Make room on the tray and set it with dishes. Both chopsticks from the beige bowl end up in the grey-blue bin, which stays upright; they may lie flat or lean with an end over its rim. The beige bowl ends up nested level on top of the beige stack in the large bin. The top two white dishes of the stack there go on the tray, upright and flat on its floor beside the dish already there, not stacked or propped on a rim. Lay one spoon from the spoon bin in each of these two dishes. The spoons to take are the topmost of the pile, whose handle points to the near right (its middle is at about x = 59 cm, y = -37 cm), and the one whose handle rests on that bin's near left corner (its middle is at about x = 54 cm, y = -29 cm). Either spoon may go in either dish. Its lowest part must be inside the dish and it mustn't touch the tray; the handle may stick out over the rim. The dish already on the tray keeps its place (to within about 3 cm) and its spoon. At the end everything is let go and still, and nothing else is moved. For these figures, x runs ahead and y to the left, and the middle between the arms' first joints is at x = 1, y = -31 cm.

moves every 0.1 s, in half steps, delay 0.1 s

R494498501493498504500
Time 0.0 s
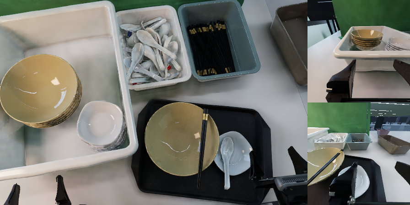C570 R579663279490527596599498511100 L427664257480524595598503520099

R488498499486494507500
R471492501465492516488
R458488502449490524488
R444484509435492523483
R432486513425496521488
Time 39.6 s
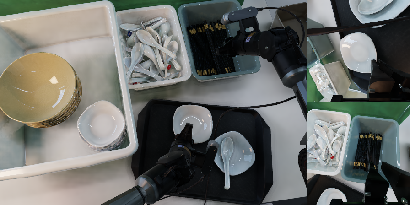C570 R557658357483584552595500531027 L526688289522587543471548417004

L500516496500502500514
L500516496500502500512
L500516496498502501508
L499516494
L497516495
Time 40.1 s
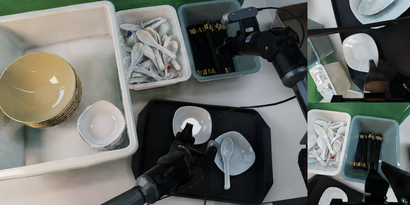C570 R557658357483584552595500531027 L526689289523587544472549418015

L497514495
L498510496
L499504498
hold
hold
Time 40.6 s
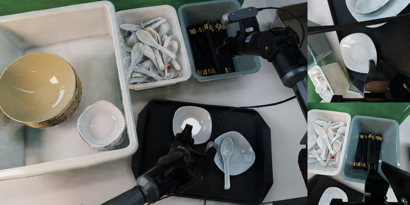C570 R557658357483584552595500531027 L526691288522587543470548418015

hold
L497488495
L494476488
L477442483501496502500
L459410481499490503500
L437378483500482504500
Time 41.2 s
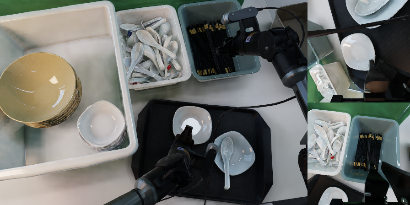C570 R557658357483584552595500531027 L525688287522587543470548418015

L425362485498476505500
L408358487497476506500
L393362490497478506500
L367392492495486507500
L351416495492492506500
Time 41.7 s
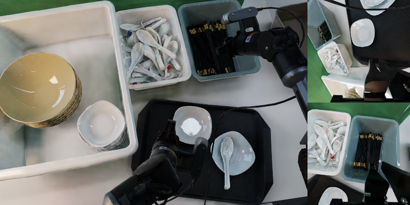C570 R557658357483584552595500531027 L509661284512589545479546414015

L340452496490502507500
L334482494488508506500
L333500495488514506500
L334506494489516506500
L361522493488524504500
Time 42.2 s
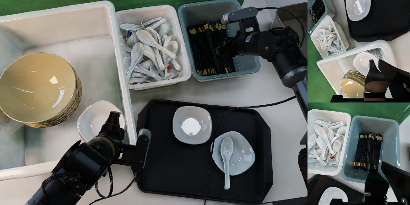C570 R557658357483584552595500531027 L475653284509592538476539411015

L386540494488532504500
L430544496490532503505
L462538497494528501505
L486520498497516499500
L496510500497506499500
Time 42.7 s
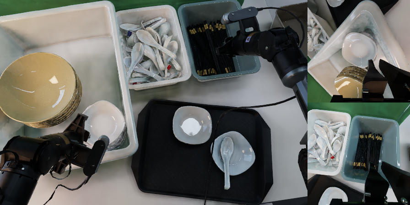C570 R557658357483584552595500531027 L456660284513595529459532415020

L500504500
L500504500
hold
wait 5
L499508498495504503500
L497518499489510506500
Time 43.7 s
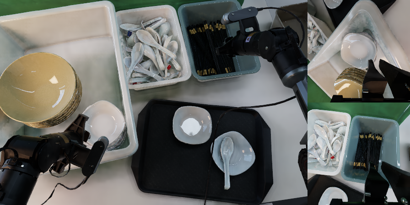C570 R557658357483584552595500531027 L456661284514595528457531415020

L497532499483516511500
L500538500481520512500
L501534502487516509500
L500528504495510507500
L500514504498506505500
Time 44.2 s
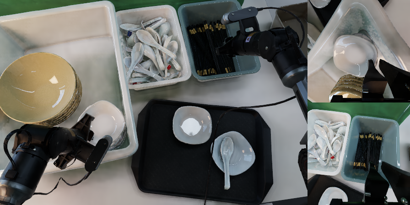C570 R557658357483584552595500531027 L456668284512598517451521416020

L499506503500506504500
L498502501502504504500
L498500501502504504500
L496500502502504504500
L496500500502504504500
L498500501502504504480
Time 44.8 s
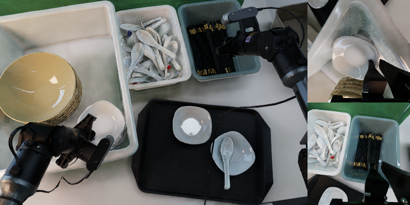C570 R557658357483584552595500531027 L457669284511598516450520416020

L498500501501504502480
L500500500501502502492
L500500500500500500492
L500500500500500500492
L500496500505498497492
L502490499509494495492
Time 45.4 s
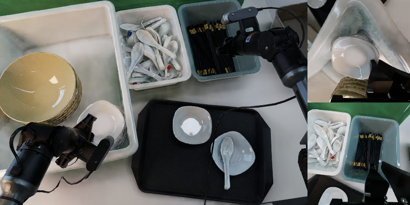C570 R557658357483584552595500531027 L456669284510598517448520417009

L502480499518488491492
L503470496523484488493
L505446493524478485494
L509424491523476483494
L511428490517478485496
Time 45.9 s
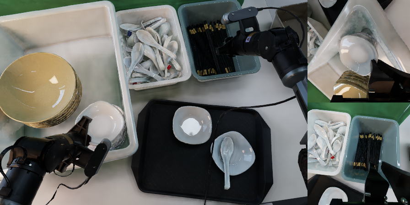C570 R557658357483584552595500531027 L456664284513594530455533417005

L510440493511482487500
L507460496507490492500
L504472500504494495500
L503480501
L501482502
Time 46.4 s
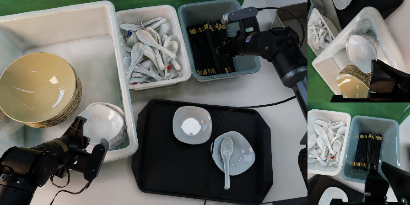C570 R557658357483584552595500531027 L458657282515592536463539416003

L501484502
L502484504
L501486502
L501490502
L500496500
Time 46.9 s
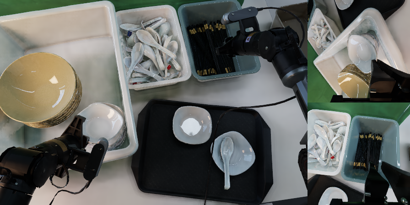C570 R557658357483584552595500531027 L458655283515591537465540416003

hold
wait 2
L502490499504500500499
L502478499509502500499
L510450493519506497499
L517426489526510498499
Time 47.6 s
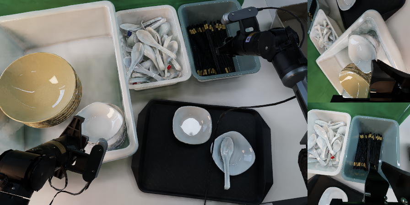C570 R557658357483584552595500531027 L458653282516590540465543417002

L550428471528518497499
L582440455523522497499
L607470442514522497499
L617490439508518498499
L620502440504518498499
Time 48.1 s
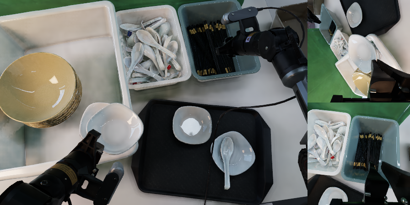C570 R557658357483584552595500531027 L473641274525583550455556430002

L620508440502516499499
L621524442502518499499
L620536444502518499499
L596572459504516498499
L576604472504514498499
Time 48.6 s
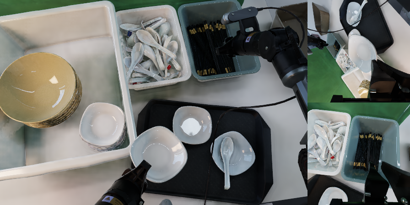C570 R557658357483584552595500531027 L497644261533582547447557438002

L545632488504512498499
L525644496504510498499
L513644500504508498499
L509640500504508498499
L507616501503508496499
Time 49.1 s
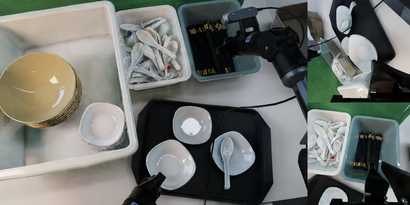C570 R557658357483584552595500531027 L503670258535581547444559442002

L506596499501508497499
L505568497
L503552496
L500534496
L496522497
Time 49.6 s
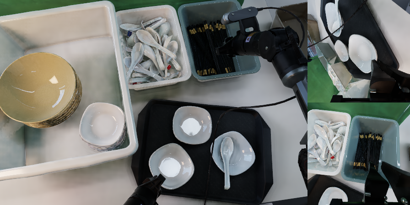C570 R557658357483584552595500531027 L505685259539579548444562445002

L494520497499502503514
L493524495497502504506
L493530495498500505505
L491534496498500505500
L491534496498500505507
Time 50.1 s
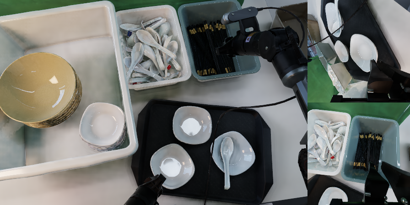C570 R557658357483584552595500531027 L505686259540578548445563445008

L492532493498502505505
L492526493497504506500
L491522491497504506500
L491520491497504506500
L490520494497502506500
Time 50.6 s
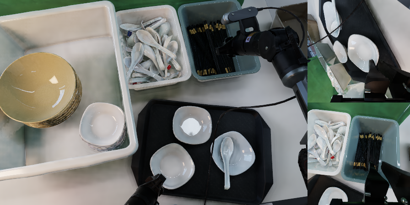C570 R557658357483584552595500531027 L506688259540578549445563445015

L490520494497502506500
L490520494497502506500
L490516494
L494510497
L496506497
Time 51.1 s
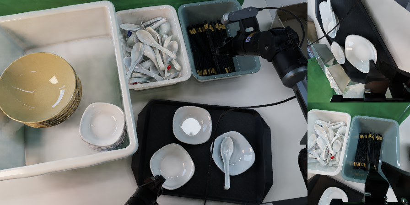C570 R557658357483584552595500531027 L505690258539579547443561445015

hold
hold
hold
R484500499503494496500 L497494499
R470502498503488494500 L495488496
R428504497510472486500 L489476492500498500500
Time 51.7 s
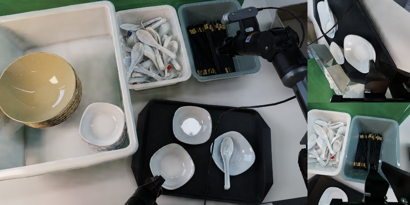C570 R557658357483584552595500531027 L504691258538580547442560445015

R392508496516458478500 L483462489501496497500
R358512495520444469500 L472448490498490496500
R339516494523436466500 L463442490495484496500
R344518496523438466500 L454434495489476492500
R355512499524442467500 L449428497484472490500
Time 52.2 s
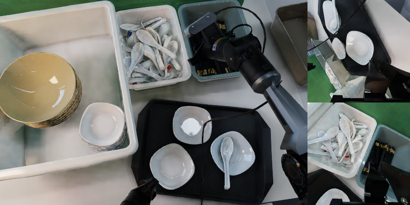C570 R532660355478581554579482559027 L499683256537580547446560441015

R392506500518456475500 L442414505478462484500
R427504502515468481500 L432404508471454479500
R463502503508484489500 L418384511467442472500
R485502506505492493500 L409370511465434464500
R494502505503496496500 L406372506470432464500
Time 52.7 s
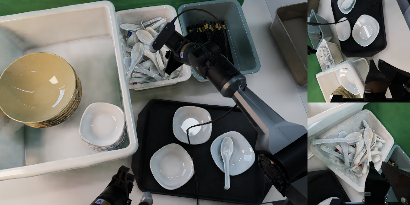C570 R514661354474579556558467574027 L485665259532583545477553418015

R496502505 L411382502475436466500
R496504505 L435414496484454474500
R496504502 L455438492491468482500
R498504501 L477464491495484491500
L492476493499494494500
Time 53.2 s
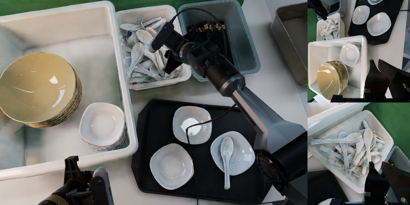C570 R514661355474579556557465574027 L469648260529584545518542411015

L500484496500498496500
L503486496502498495500
L503484496
L505484497
L504488498
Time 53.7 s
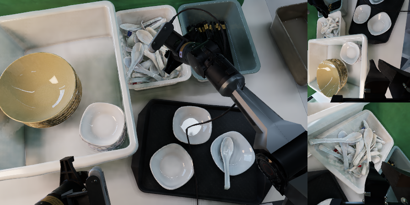C570 R514662355475579556557465574027 L468647260528584545520541411015

L504494498
L503498496
hold
hold
hold
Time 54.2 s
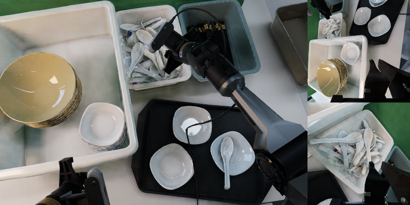C570 R514662355475579556557465574027 L469645260530584546521541411015

hold
R499510503499502498500
R500518504497502495500
R500540509494506492500
R499558512490508489500
R499560516489508492500
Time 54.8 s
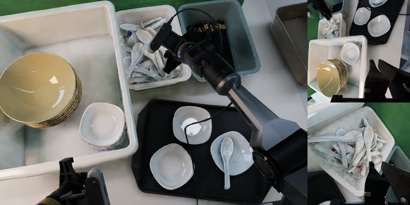C570 R513665357478580556556463574027 L469645260530584546521541411015

R499556519493506495500
R498540517495504498500
R497528515
R499514512
R501506506
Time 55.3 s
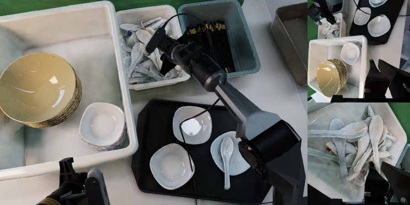C570 R512675360481583553555464575027 L469645260530584546521541411015

R504502503
R505500502
R504502500498502501480
R504502500498502501480
R504502500498502501491
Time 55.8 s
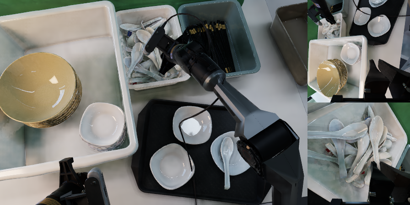C570 R512675360481582553556464575017 L469645260530584546521541411015

R504502500498502501494
R504502498498502501494
R504502498498502501494
R504490498
R503476496
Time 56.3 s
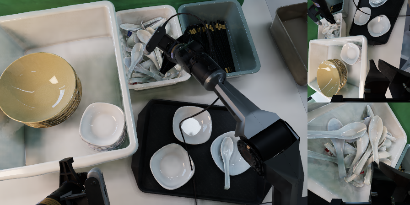C570 R512675360482583553556464575013 L469645260530584546521541411015

R510446488505498506490
R515418481510494511490
R514418484511494512490
R508428489513492511490
R502458495509494509490
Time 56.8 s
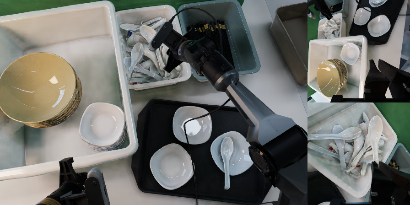C570 R515666358479582554557466574013 L469645260530584546521541411015

R496478497506496503490
R496486500505498502490
R496488502
R494488501
R494488501505496502490
R496490500
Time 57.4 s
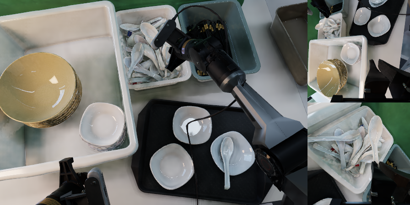C570 R516662357476580555557466574013 L469645260530584546521541411015

R496492500
R497496499
R497498499
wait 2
R500500487
R502500474497502499490
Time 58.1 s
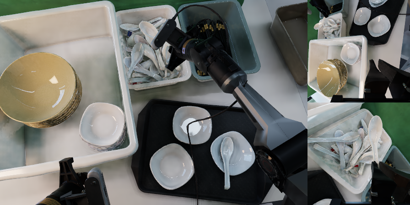C570 R516661357475579557556464574013 L469645260530584546521541411015

R508502442495502498490
R509502414493504499490
R516502379490504498490
R521502358488504499490
R524500343487504498490
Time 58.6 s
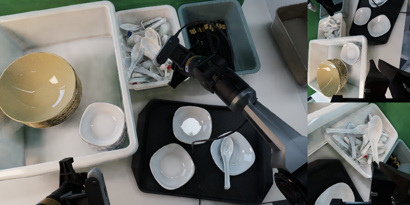C570 R518661340476582552557468576013 L469645260530584546521541411015

R524500339487506498490
R525502336487506498490
R528506334487508496490
R533508334486508494490
R536506335485508492490
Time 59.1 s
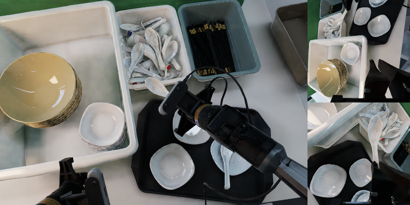C570 R520660309476585547557474578013 L469645260530584546521541411015

R536510335482510491490
R536516335481510490490
R536544344468514487490
R539570354459516486490
R533596390451518483490
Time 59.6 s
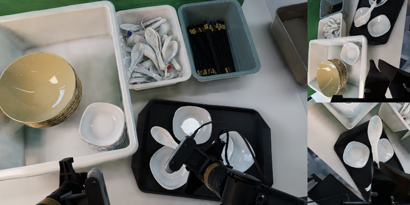C570 R525663270481592534559483579013 L469645260530584546521541411015

R525610419446520483490
R515598456461514486490
R508582480477508491490
R502560495491502496490
R501548502
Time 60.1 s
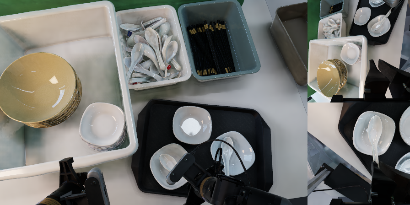C570 R529679257489599510565500576013 L469645260530584546521541411015

R504532503
R505520502
R507512501497502495514
R507510501497502495512
R507510501499502494508
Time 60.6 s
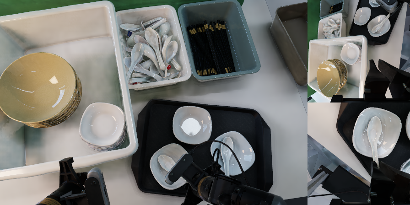C570 R528684257488599510565501576019 L469645260530584546521541411015

R507510501499502494500
R506508499
R506506499
R504504500
R504502500
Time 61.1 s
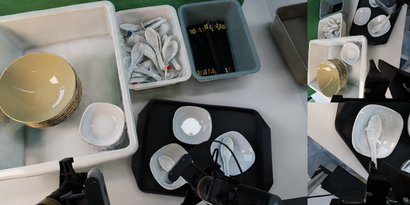C570 R528685257490599509565500576024 L469645260530584546521541411015

hold
hold
R504488500
R504474498
R494446519498508505500
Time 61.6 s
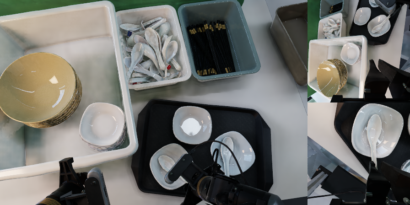C570 R529685257491599509566500575024 L469645260530584546521541411015

R479420542496518513500
R461402577491532523500
R451396596486540530500
R442410614484546533500
R438426623485548535500
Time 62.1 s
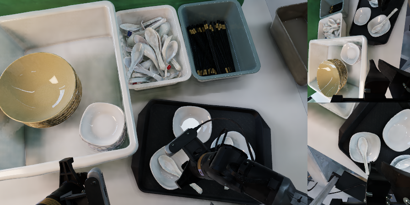C570 R524669271482598507579510560024 L469645260530584546521541411015

R433450632485550535500
R430466638485550535500
R430482643485550535500
R427490646485552535500
R425492650485552537500
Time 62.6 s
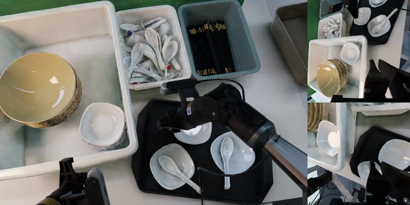C570 R511663299464593505591533526024 L469645260530584546521541411015

R423492651488552538500
R426490652488552538500
R426488652488554538500
R434486638491548534505
R440484624492544531505
